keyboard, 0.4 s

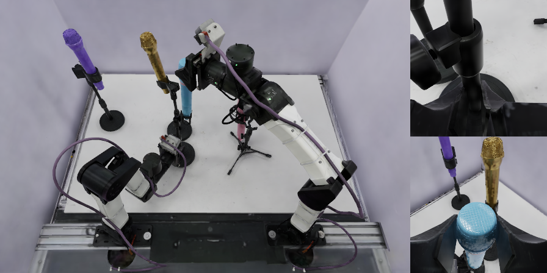R -55 487 505, -77 8 64, 64 5 77, 45. L -98 893 490, 50 13 86, 87 -1 -50, 15. Camera 960, 0 86 51, 100 0 0

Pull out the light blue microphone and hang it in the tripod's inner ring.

R> d4 r32 s3 i1 j2 x45 L> x15
